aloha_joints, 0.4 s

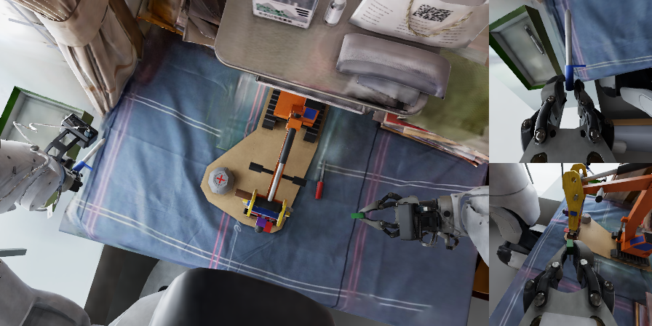R joints 24 -43 -73 -78 -68 -35 -78, 330 -221 226, -25 92 -31, 96 28 4, 11. L joints -64 -65 116 -131 -34 1 0, 248 415 198, 15 8 -99, -32 -94 -13, 15. Camera 218 8 1192, 16 4 -99, 27 -96 0
[-1.121, -1.128, 2.029, -2.290, -0.588, 0.026, -0.005, 0.12, 0.425, -0.743, -1.269, -1.357, -1.182, -0.612, -1.355, 0.09]

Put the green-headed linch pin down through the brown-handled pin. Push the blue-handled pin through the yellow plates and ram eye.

[-1.208, -1.169, 2.056, -2.297, -0.471, -0.120, -0.017, 0.00, 0.383, -0.730, -1.187, -1.447, -1.103, -0.620, -1.353, 0.00]
